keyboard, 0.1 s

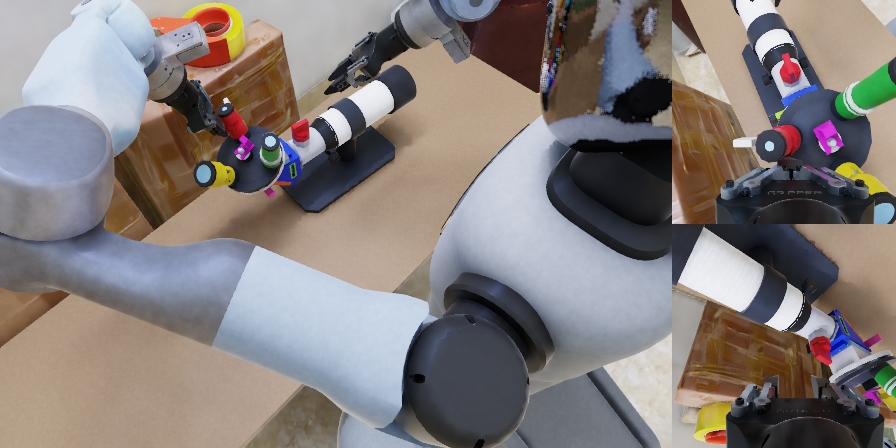R -8 701 712, -70 71 6, -18 -9 -98, 37. L -198 735 625, 28 93 23, 30 15 -94, 0. Camera 1415, 0 86 51, 100 0 0

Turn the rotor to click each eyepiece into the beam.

R> x1 L> d5 r2 w2
